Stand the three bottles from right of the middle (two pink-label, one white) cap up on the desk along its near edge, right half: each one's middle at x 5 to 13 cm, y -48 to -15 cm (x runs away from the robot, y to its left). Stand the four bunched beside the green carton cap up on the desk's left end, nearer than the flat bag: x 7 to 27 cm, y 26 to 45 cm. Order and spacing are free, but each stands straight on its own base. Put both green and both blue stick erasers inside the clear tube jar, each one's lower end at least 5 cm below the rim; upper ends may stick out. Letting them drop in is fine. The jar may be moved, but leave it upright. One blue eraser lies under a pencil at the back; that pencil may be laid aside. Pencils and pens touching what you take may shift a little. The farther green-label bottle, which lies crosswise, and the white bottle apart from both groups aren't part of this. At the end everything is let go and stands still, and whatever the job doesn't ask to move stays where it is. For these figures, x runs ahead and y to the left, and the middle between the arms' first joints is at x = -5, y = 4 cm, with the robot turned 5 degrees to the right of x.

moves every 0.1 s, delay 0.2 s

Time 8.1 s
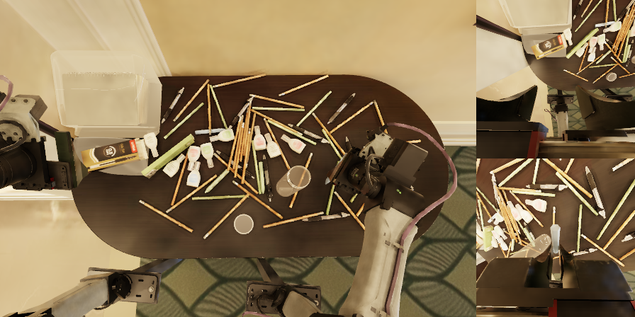C576 R563669285492582556591529470012 L413631280504588546600498494087

R464388508561470476490
R452403502556466476490
R443416498552463476490
R443445496541466481490
R446466494532469486490
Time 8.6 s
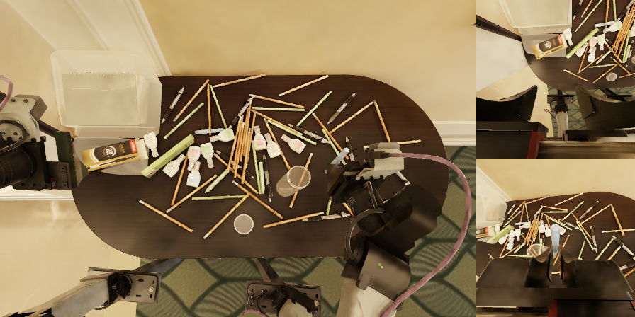C576 R552643285483540590598516512012 L413631280504588546600498494087

R465485495519480493490
R482495497510489497490
R491490499509495498490
R494487501508496498490
R494481502510496498490
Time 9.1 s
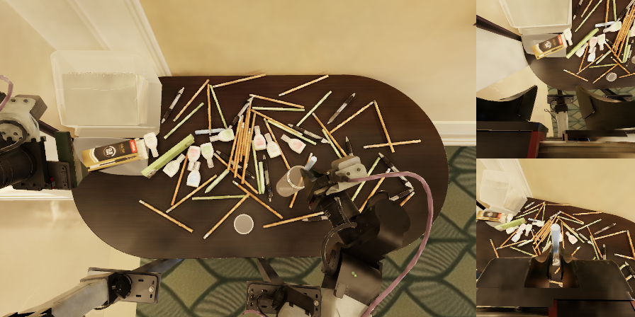C576 R539647283463529588593508537012 L413631280504588546600498494087

R496475503511496497490
R496474503512496497490
R496473503512496497490
R495472503512496497490
R496472503512496497490
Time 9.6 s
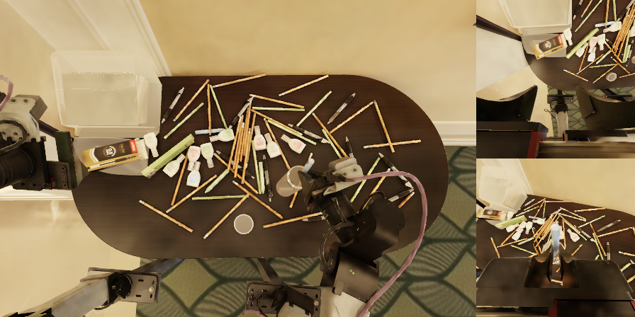C576 R538650283462531587593510537012 L413631280504588546600498494087

R496474503511497497490
R497476502510497497490
R498480501508498498490
R498486501505499499490
R500491501
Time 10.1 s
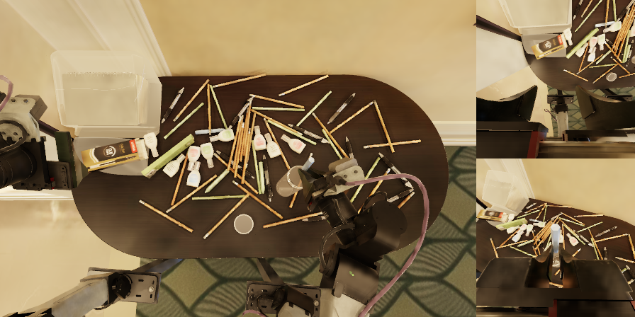C576 R538646283460526588592505540012 L413631280504588546600498494087

R501495501
R501496501
R501497501
hold
hold
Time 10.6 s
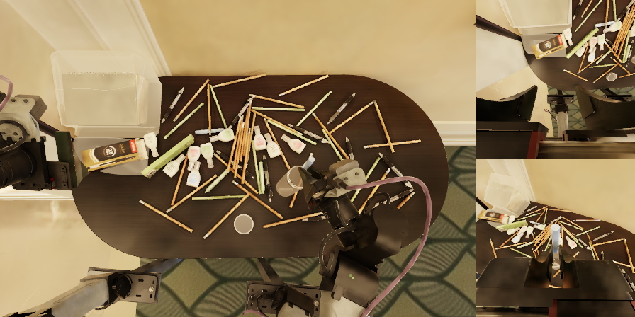C576 R537643284460523589591502541012 L413631280504588546600498494087

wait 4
R500502500
R501502500
R500502500
R500502500
hold
R501502500499501500529
R501502500499501500529
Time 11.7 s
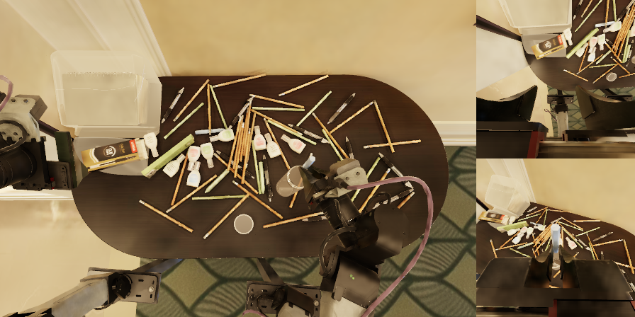C576 R537642284460522589591503541012 L413631280504588546600498494087

R501502500499501500524
hold
R501502500
R501502500
hold
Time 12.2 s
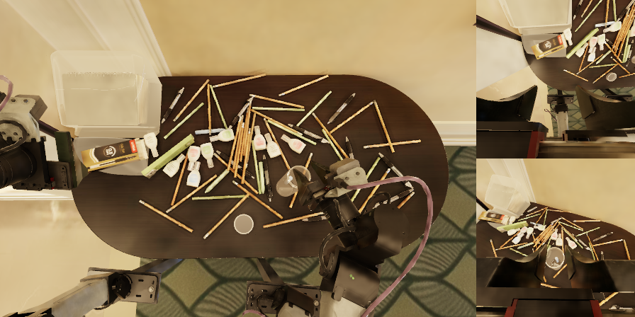C576 R537642284460522589591503541040 L413631280504588546600498494087

hold
hold
hold
R504510494486510504482
R509518489473520508482
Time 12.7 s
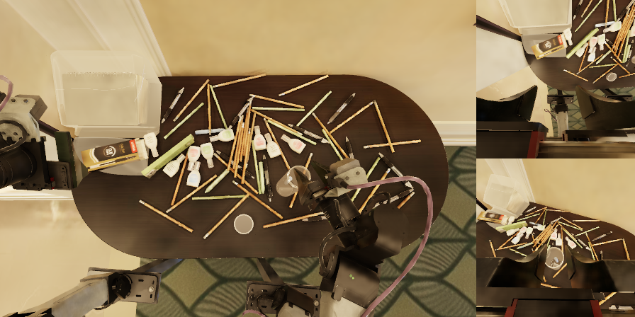C576 R537642284460523589592502540040 L413631280504588546600498494087

R508511492463526507489
R508507496457529505500
R504516508451527499500
R503530514447525495500
R497549517447521488500
